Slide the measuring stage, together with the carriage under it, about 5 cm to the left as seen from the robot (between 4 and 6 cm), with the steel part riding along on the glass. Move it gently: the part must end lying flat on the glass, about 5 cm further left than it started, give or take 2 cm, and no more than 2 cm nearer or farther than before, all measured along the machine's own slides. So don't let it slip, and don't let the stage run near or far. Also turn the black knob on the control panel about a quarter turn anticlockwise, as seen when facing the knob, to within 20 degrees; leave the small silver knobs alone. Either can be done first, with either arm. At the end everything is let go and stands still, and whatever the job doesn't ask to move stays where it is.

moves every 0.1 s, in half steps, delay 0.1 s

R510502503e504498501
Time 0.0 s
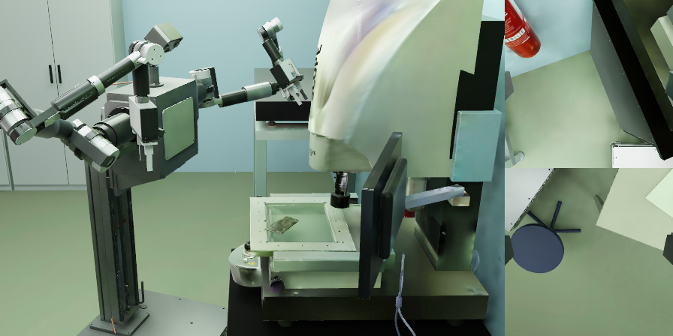C520 R428632619499600499538499407082e371589563 L549632803553582480466499406082e532625883

R537508508506504500500e515492501
R567516516513508500500e529486504
R595526517515512499500e544478505
R622540513516516498500e560476508
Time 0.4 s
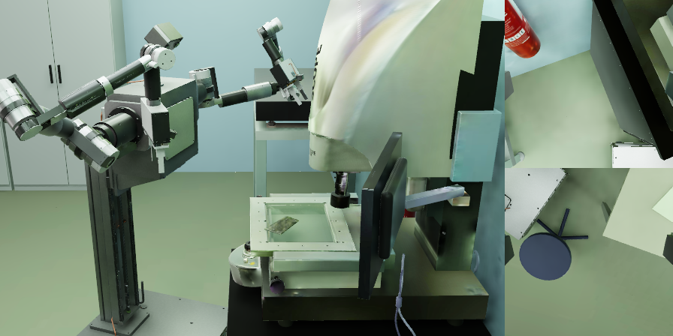C520 R442635623500600507533507406082e377586564 L549632803553582480466499406082e532625883

R643556508516520498500e572474512
R656574495511522496500e582474515
R662592478506524494500e590480519
R660606461502524493500e595486521
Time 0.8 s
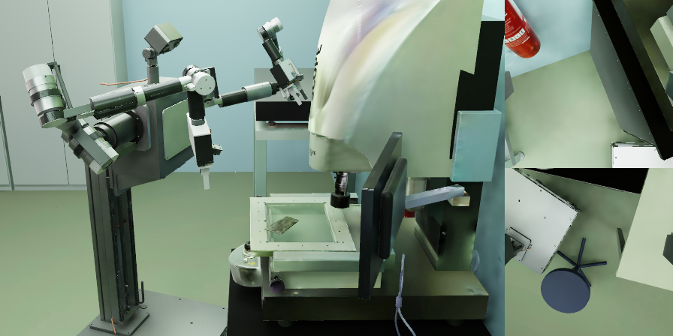C520 R476650622508598517517516403082e393581567 L549632803553582480466499406082e532625883

R652614445495520491500e595492523
R640616434490518489500e592500524
R622610430485514488500e585504524
R599598432484510491500e575508524
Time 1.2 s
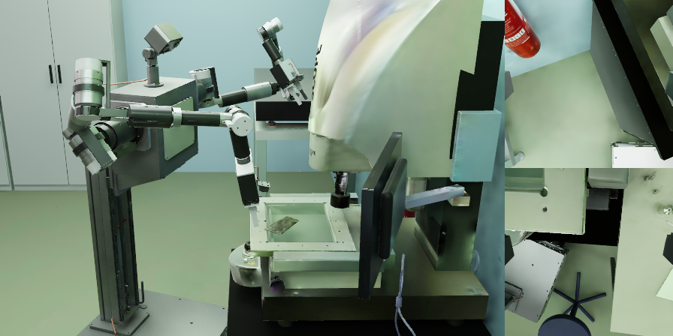C520 R508673609520598509505509400082e411580572 L549632803553582480466499406082e532625883

R580580439486506490500e563510522
R557558452488502491500e544508516
R531534474494502496500e527506509
R510514492e512504504
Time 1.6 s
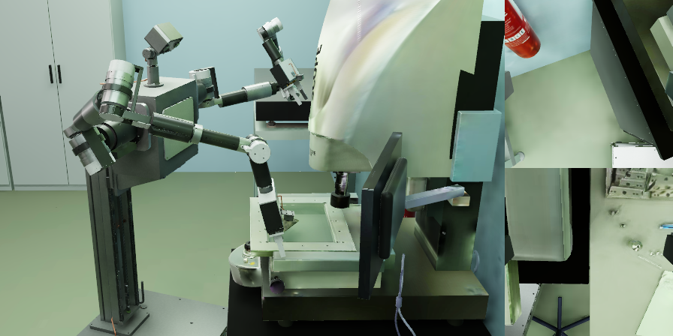C520 R521685599526597501502501400082e421581576 L549632803553582480466499406082e532625883

R501504497
hold
hold
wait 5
R502508499498500501460
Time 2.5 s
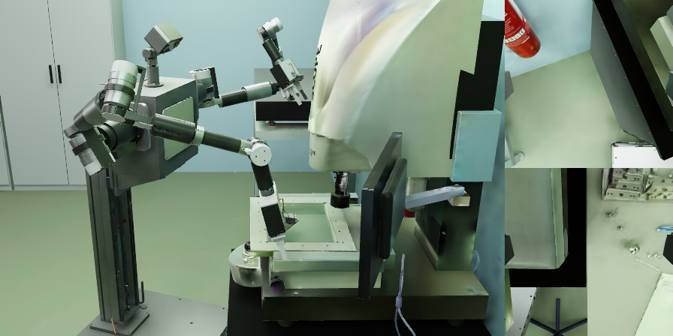C520 R521686599526597501502500400082e422581576 L549632803553582480466499406082e532625883

R502516499498498501460
R503520501501498502460
R502524499501500502460
R502526499500500500476
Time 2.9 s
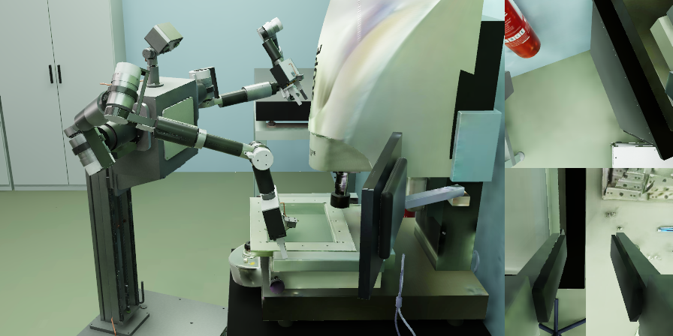C520 R522689599525597501502500400016e423583576 L549632803553582480466499406082e532625883

R501524502500500500493
R498526501
R500526500
R500526500
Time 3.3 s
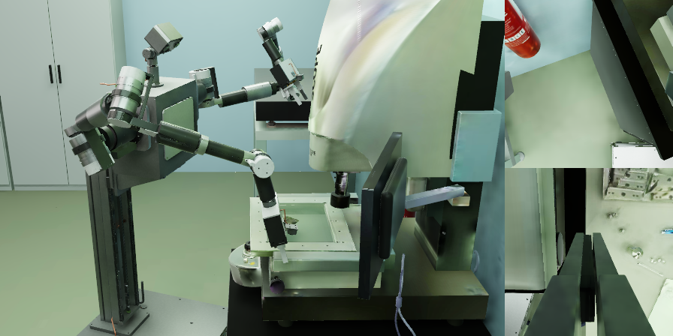C520 R522694598525597501502500400000e425585576 L549632803553582480466499406082e532625883

R499524503
R498520507
R500516513
R499510515
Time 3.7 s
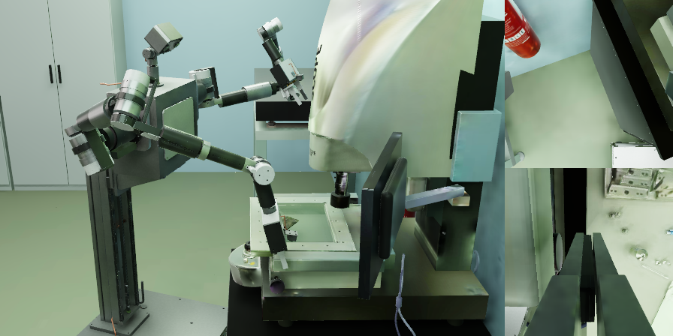C520 R522699600525597501502500400000e427586576 L549632803553582480466499406082e532625883

R500504517
R500500519
R500500517
R500500517
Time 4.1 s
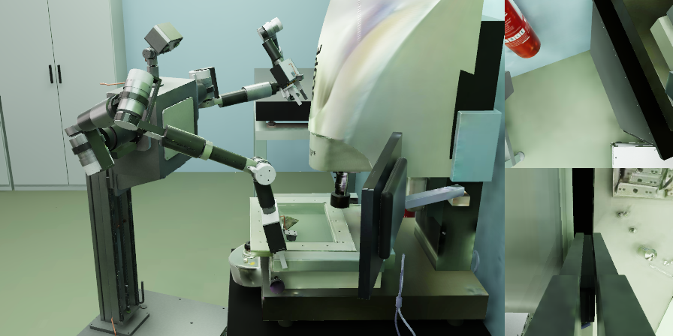C520 R522700603525597500502500400000e429586577 L549632803553582480466499406082e532625883

R499500522
R499500522
R500500523
R500500523
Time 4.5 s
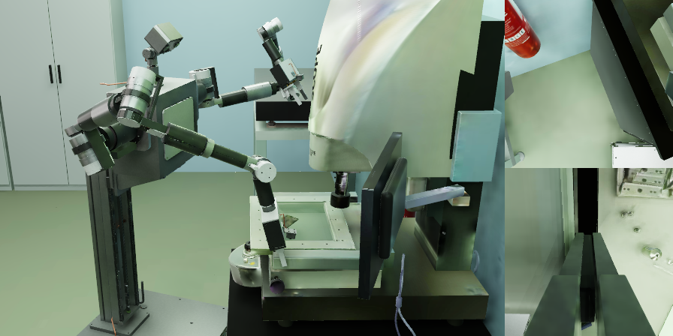C520 R522700607525597500502499400000e430585579 L549632803553582480466499406082e532625883

R499500522
R499500522
R499500522
R499498520
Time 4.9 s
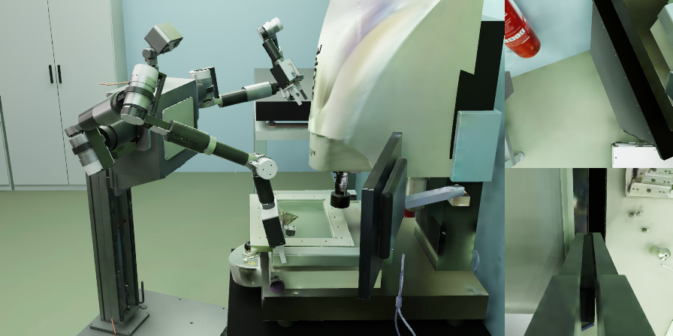C520 R522701611525597500501499400000e432584581 L549632803553582480466499406082e532625883

R500498517
R501500515
R500500513
R500500511
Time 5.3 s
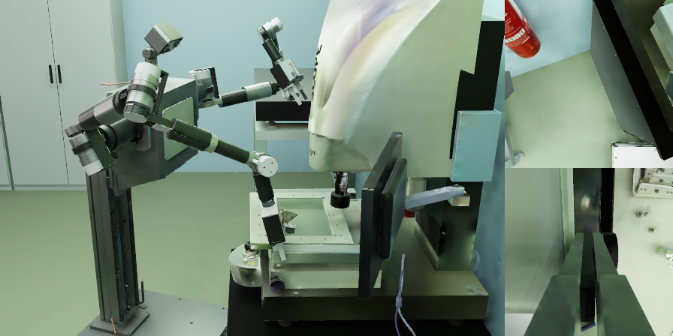C520 R522701614525597500501499400000e433583582 L549632803553582480466499406082e532625883

R499500509
R499486503
R501474496
R496458499499502498500
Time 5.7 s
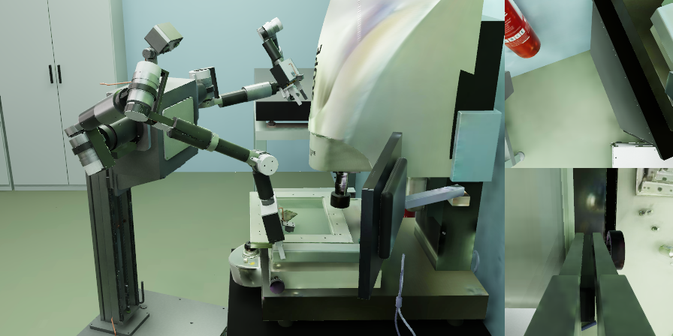C520 R521699616524597500502499400000e433582583 L549632803553582480466499406082e532625883

R489448504499506498500
R471444519499514498500
R453442536499522498500
R441440549499528498540
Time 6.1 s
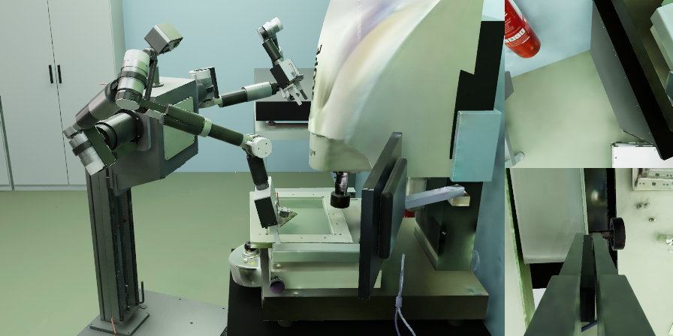C520 R515687620526597497491500400000e426572586 L549632803553582480466499406082e532625883

R435438555499532498540
R434438558499532498540
R434438558499532496529
R440444552497532497509
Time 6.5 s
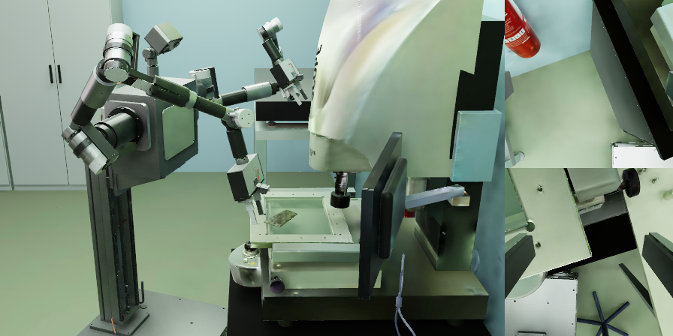C520 R502675631525596492468500405063e419559594 L549632803553582480466499406082e532625883

R450450544497530497500
R465466532497524499500
R478478521497520499500
R491488510499510498500
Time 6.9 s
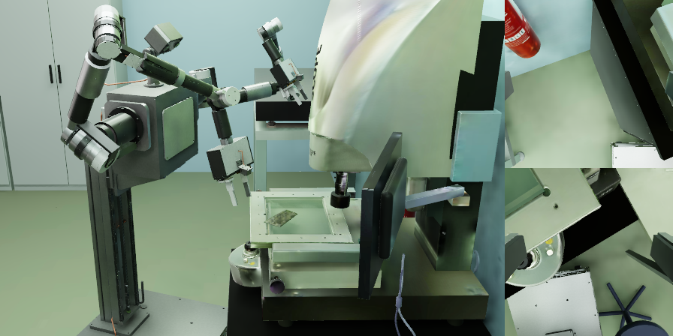C520 R492666639524596485448500415068e413549604 L549632803553582480466499406082e532625883

R498496501
hold
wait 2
R496506499499500503500e509502501
R486526497492500507500e529510502
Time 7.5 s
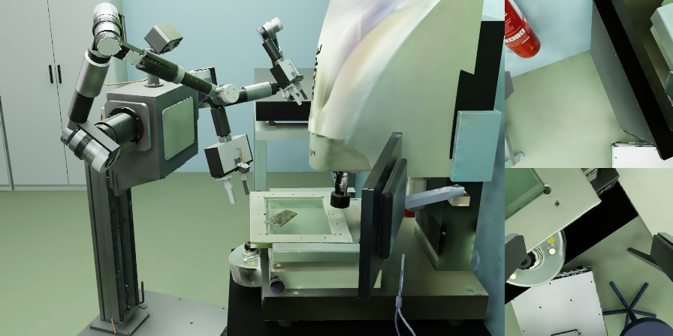C520 R491666640524596484445499416068e415548607 L549632803553582480466499406082e532625883

R476548494485502512500e555522504
R468568494480502516500e577536506
R464580494476500515500e594550508
R465584498471498513500e608566510
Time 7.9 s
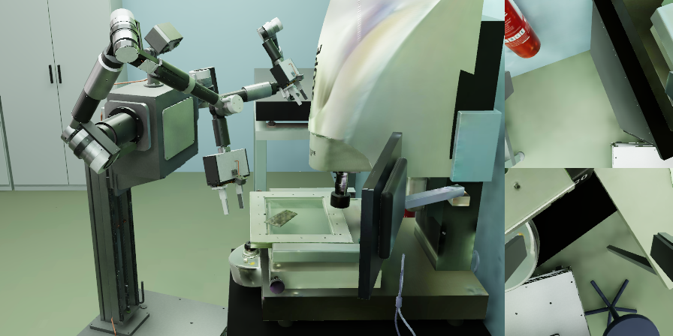C520 R485679637514594468445480419068e429556608 L549632803553582480466499406082e532625883

R472584504470496506500e616586515
R482582519474494499500e616602520
R492578537478492491500e614618527
R502572559485492482500e608630533
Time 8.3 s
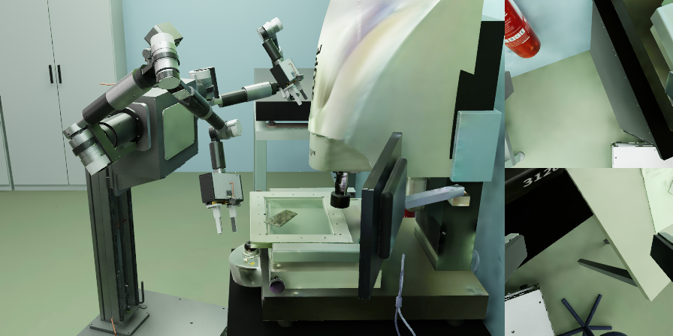C520 R482693638515585450446465424068e450573611 L549632803553582480466499406082e532625883

R505566579493494475500e595640538
R505558596504496469500e579644542
R503548607514498467500e562642541
R497536610520502467500e545636543
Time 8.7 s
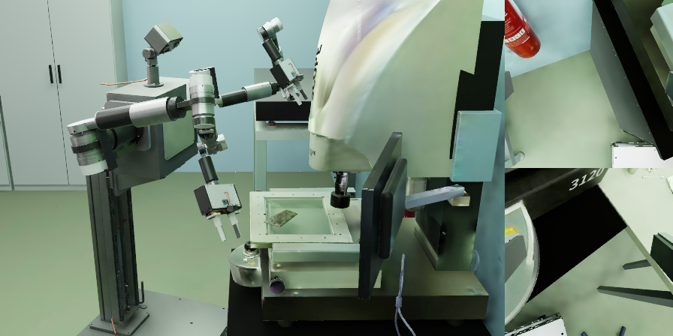C520 R484706658538577449440478423068e470605621 L549632803553582480466499406082e532625883

R494524606524506468500e532624546
R490514595527508473500e519608542
R488508579526510478500e510588535
R489504557520510484500e506564528
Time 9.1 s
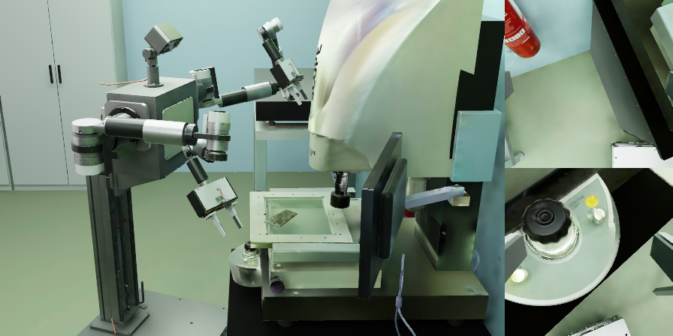C520 R484709676552575459434504425068e476626628 L549632803553582480466499406082e532625883

R493502532510506492500e502536516
R496502512e499514504
hold
hold
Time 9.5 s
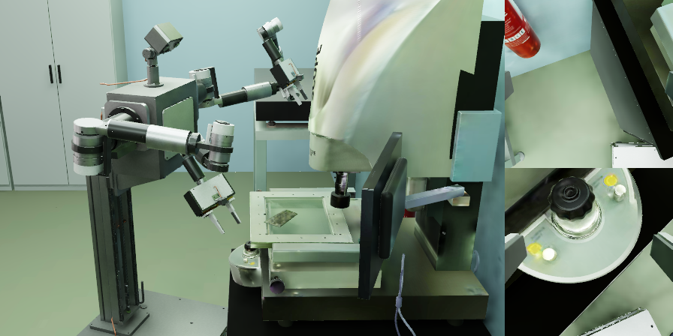C520 R483710682554575462432513428068e476634632 L549632803553582480466499406082e532625883

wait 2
R506506498499498498500
R511512496
R512516493496498495500
R516516490493498492500e496534501
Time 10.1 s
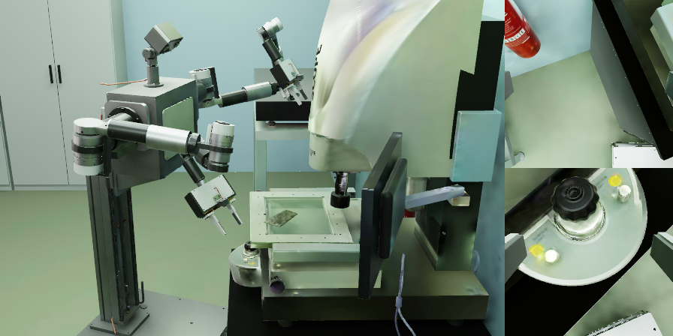C520 R485711681557573461433514427068e476635632 L549632803553582480466499406082e532625883

R516518490491498493500e497540503
R513520495491498493500
R516516490490496491500
R516516492490496489500e498530511
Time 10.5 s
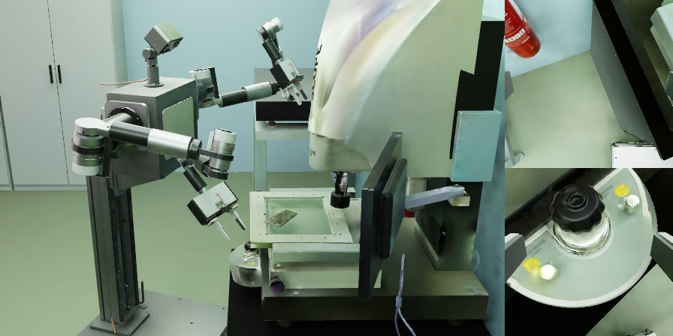C520 R488715679563566458436513424068e476641634 L549632803553582480466499406082e532625883

R518514491487498488500e497542514
R516516492487498488500
R517514489486498484500
R517512489483498483500
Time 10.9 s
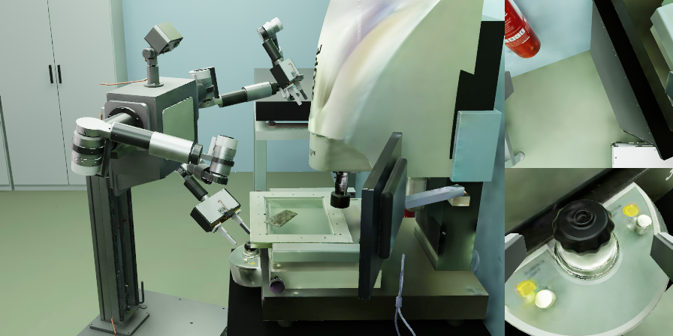C520 R493717677570553453438513422068e476647637 L549632803553582480466499406082e532625883

R517510489482498481500e492550518
R518510491484500480500e487558511
R512514491486502484500
R512508491485500482500
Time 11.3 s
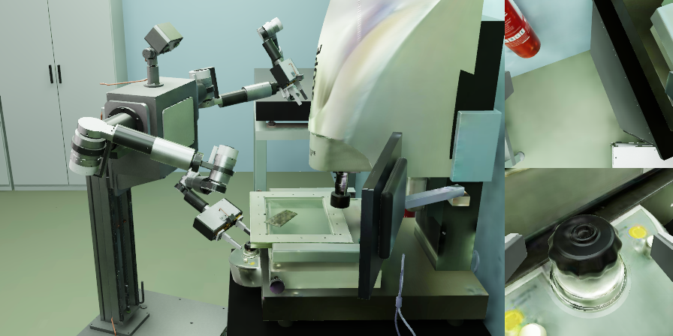C520 R496720675576539448440512421068e474654642 L549632803553582480466499406082e532625883

R512506493488500483500e488540509
R511506494489500487500e485546499
R505508492490502489500
R506504494492502490500
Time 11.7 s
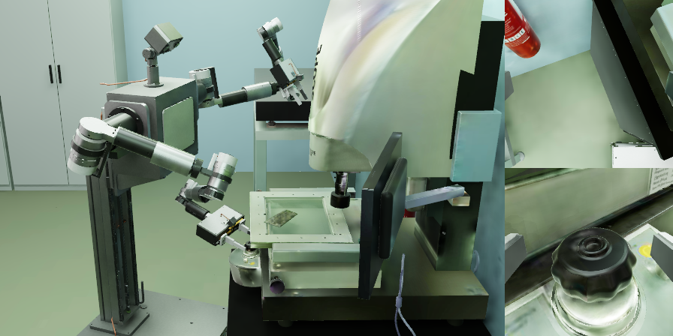C520 R500720673580522444441512420068e472661645 L549632803553582480466499406082e532625883

R504504499495500493500
R504502499496500495500e487532488
R501502497497500497464e488528485
R497506497500502500464
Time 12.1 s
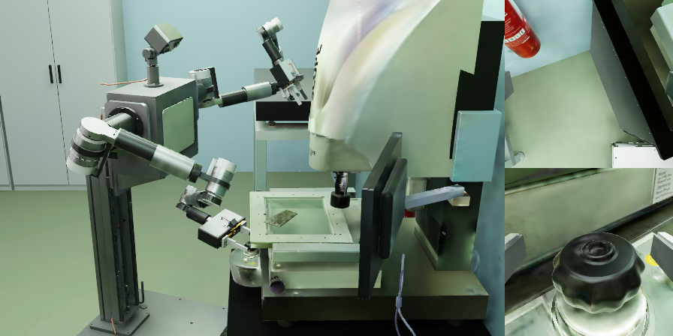C520 R500721673581517444442511419046e471665645 L549632803553582480466499406082e532625883

R500500500500500500487
R500500500500500500487
R500500500500500500487
R500500500498492501490
R501500502497484499490
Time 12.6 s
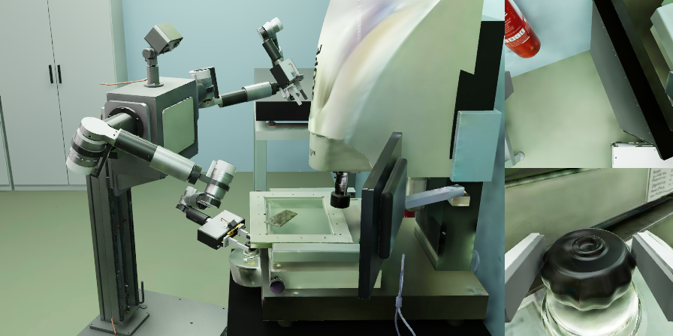C520 R500721673581517444442511419046e471665644 L549632803553582480466499406082e532625883

R501498502496476499490
R501500502494472500490e496498461
R501500504494468500490e496496455
R498502501494464500490
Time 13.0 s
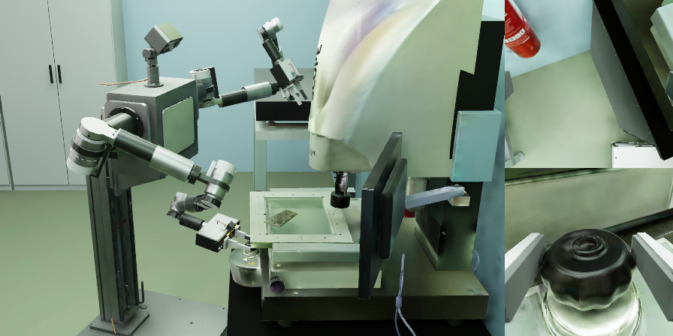C520 R501720674591514460459508409046e471663639 L549632803553582480466499406082e532625883

R500500500491464499490
R501498502492464501490
R501498502492462501490e503468456
R501498502493464498490e500470453
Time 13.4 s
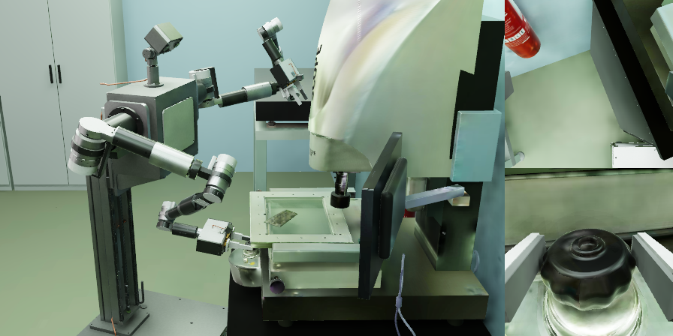C520 R501720675598513487487502401046e473655633 L549632803553582480466499406082e532625883

R499500498493466498490
R497502499492464501490
R498500501492464501490
R500498500492464501490e501450468
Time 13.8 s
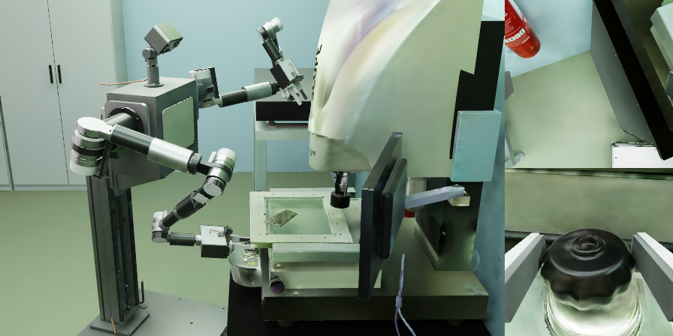C520 R501721676597513518519496402046e474645626 L549632803553582480466499406082e532625883

R500500500493464498490e498452465
R501500496493464498490
R499500496492464501490
R497500499492464501490
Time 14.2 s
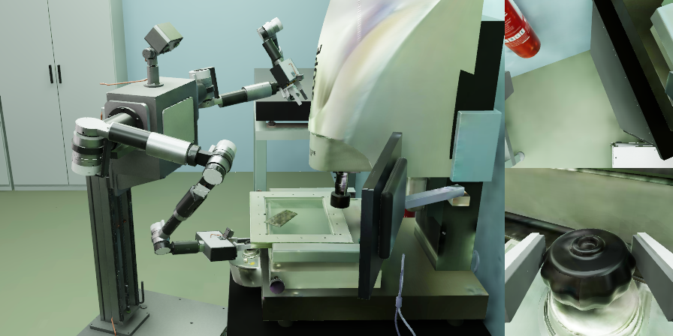C520 R500721678588515545546490412046e474635622 L549632803553582480466499406082e532625883

R499500498494464500490e498452482
R497500499494464500490e493454475
R501498496494468500490
R501498497494470500490
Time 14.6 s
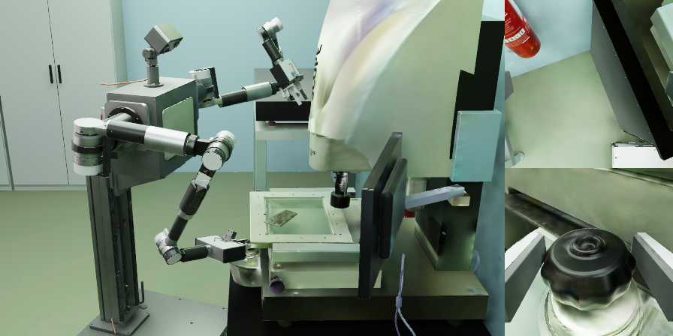C520 R499721678573518567569486429046e474625619 L549632803553582480466499406082e532625883

R499500498494474500490e494470483
R499502498496480499490e488478472
R502498495498492501523
R502498495500498500523
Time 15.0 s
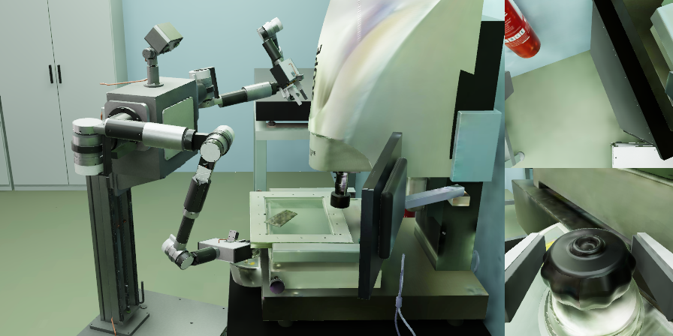C520 R499721678562520576579485440062e474620618 L549632803553582480466499406082e532625883

R501500497500500500506
hold
hold
hold
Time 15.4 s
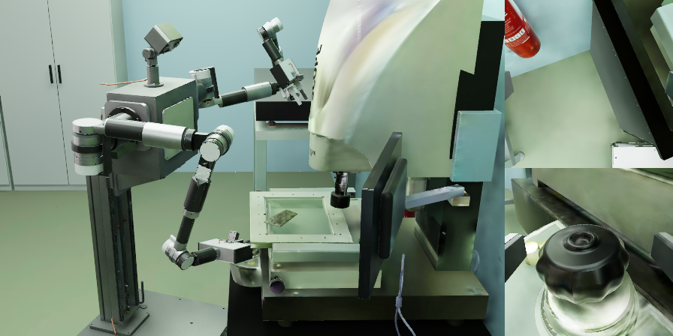C520 R499721678562520576579485440068e473619617 L549632803553582480466499406082e532625883

R494494496
R490488489
R484482478
R479478471e483480464
R478476468e479478459
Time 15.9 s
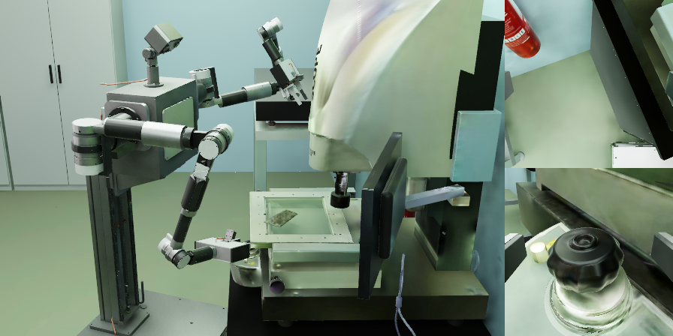C520 R496718675562521576579485440068e472617615 L549632803553582480466499406082e532625883

R477472466
R479478471
R483482476
R488486483
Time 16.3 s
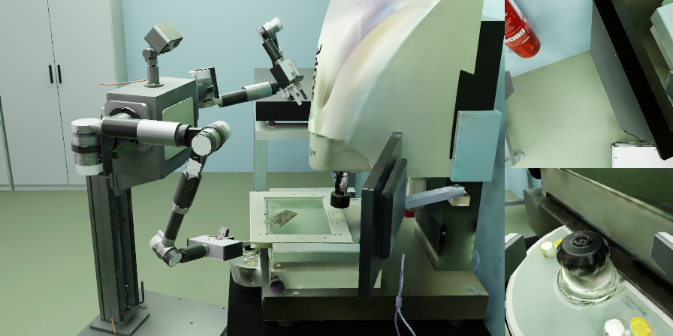C520 R491713669562521576579485440068e469613609 L549632803553582480466499406082e532625883

R494492489
R498496494e493496486
Re493498488
hold
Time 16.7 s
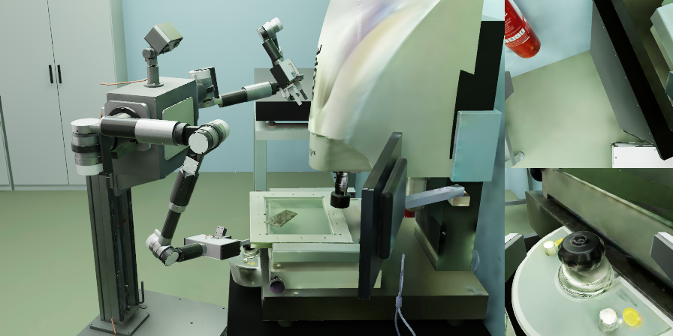C520 R490711666562521576578485440068e468611607 L549632803553582480466499406082e532625883

hold
hold
hold
hold
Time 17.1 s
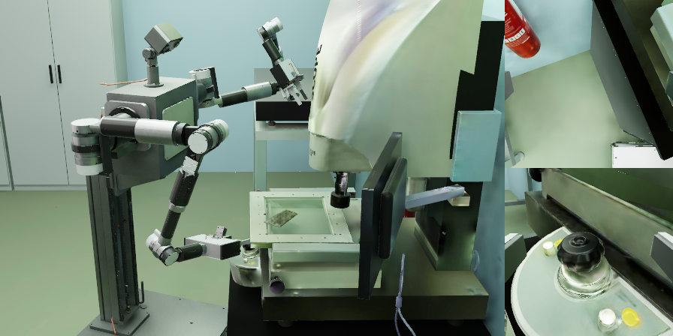C520 R490711666562521576578485440068e467611607 L549632803553582480466499406082e532625883

hold
hold
hold
hold
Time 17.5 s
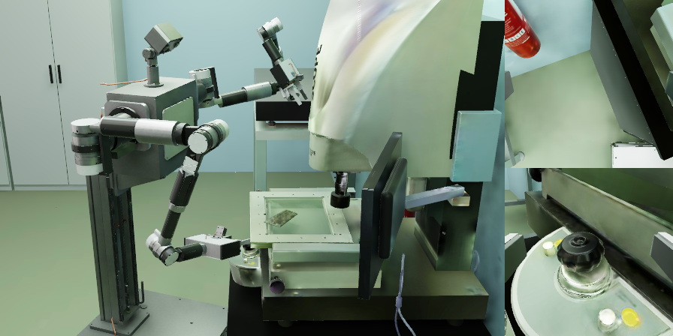C520 R490711666562521576578485440068e467611607 L549632803553582480466499406082e532625883

hold
hold
hold
hold
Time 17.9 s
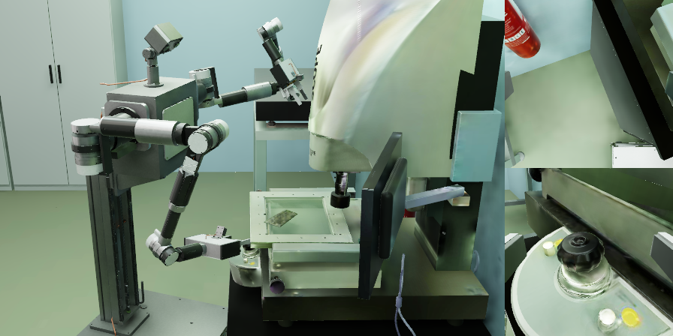C520 R490711666562521576578485440068e467611607 L549632803553582480466499406082e532625883

done
